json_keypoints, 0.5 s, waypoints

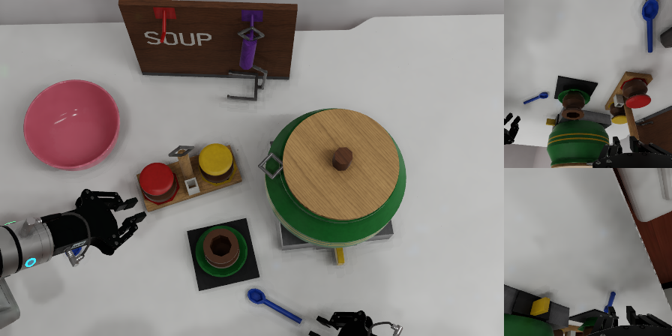R 176 -92 46, 39 64 -66, -85 52 0, 19. L 334 164 154, 39 -68 -62, 87 50 0, 19. Camera 99 11 1040, 31 -1 -95, -4 -100 0
{"right": {"points": [129.0, -168.8, 125.7, 192.9, -102.4, 46.5, 159.6, -81.9, 46.4]}, "left": {"points": [287.6, 246.5, 228.5, 351.1, 174.0, 154.3, 317.4, 154.8, 154.4]}}

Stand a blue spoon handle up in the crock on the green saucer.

{"right": {"points": [136.7, -156.8, 114.2, 200.4, -90.2, 35.0, 167.5, -69.9, 34.9]}, "left": {"points": [235.5, 349.4, 124.8, 317.2, 304.8, 46.8, 292.1, 275.6, 46.6]}}
